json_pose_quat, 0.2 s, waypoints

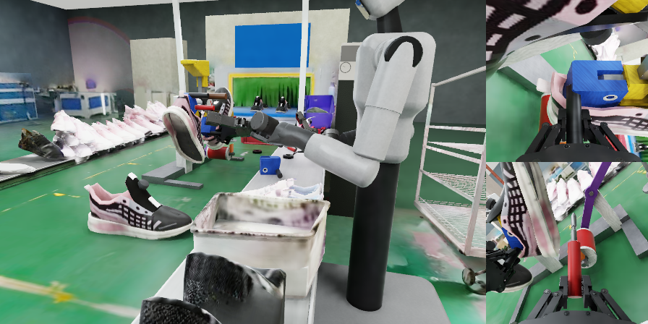R 413 -128 94, 100 5 -2, 2 -76 -65, 16. L 570 20 129, 82 -52 -25, -3 -47 88, 17. Camera 146 1144 328, 27 -93 -25, -96 -28 1
{"right": {"position": [0.413, -0.128, 0.094], "rotation": [0.257, -0.675, 0.232, -0.651], "gripper": 0.016}, "left": {"position": [0.570, 0.020, 0.129], "rotation": [0.464, 0.756, 0.227, 0.403], "gripper": 0.017}}

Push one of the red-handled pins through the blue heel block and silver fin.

{"right": {"position": [0.416, -0.092, 0.123], "rotation": [0.342, -0.687, 0.235, -0.597], "gripper": 0.000}, "left": {"rotation": [0.463, 0.756, 0.227, 0.403], "gripper": 0.000}}
